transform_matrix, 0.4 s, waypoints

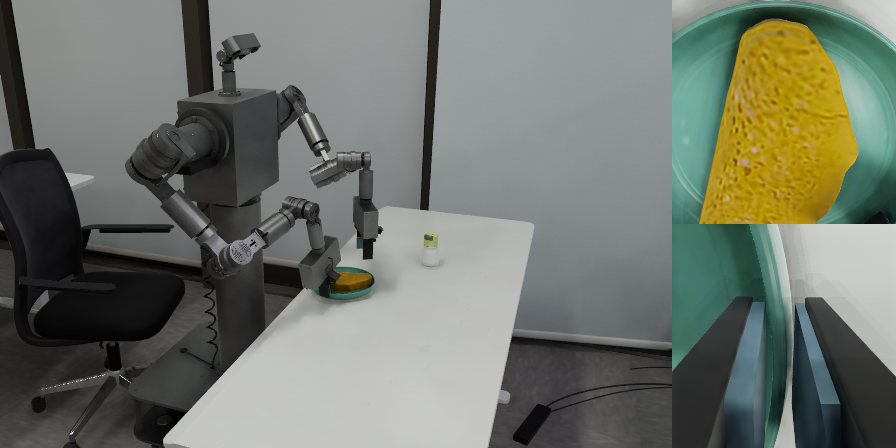R 322 -61 32, 4 25 -97, -16 -95 -26, 6. L 400 69 126, -1 0 -100, 50 -86 0, 77. Camera 951 -1673 877, -33 88 -34, 94 35 0
right matrix: 0.986 -0.163 0.040 0.322 -0.168 -0.953 0.252 -0.061 -0.003 -0.256 -0.967 0.032; gripper: 0.006
left matrix: 0.863 0.505 -0.006 0.400 0.505 -0.863 0.002 0.069 -0.004 -0.005 -1.000 0.126; gripper: 0.077

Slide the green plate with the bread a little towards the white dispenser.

right matrix: 0.986 -0.165 0.039 0.322 -0.169 -0.955 0.245 -0.061 -0.004 -0.248 -0.969 0.032; gripper: 0.045
left matrix: 0.863 0.505 -0.005 0.400 0.505 -0.863 0.003 0.069 -0.002 -0.005 -1.000 0.126; gripper: 0.076
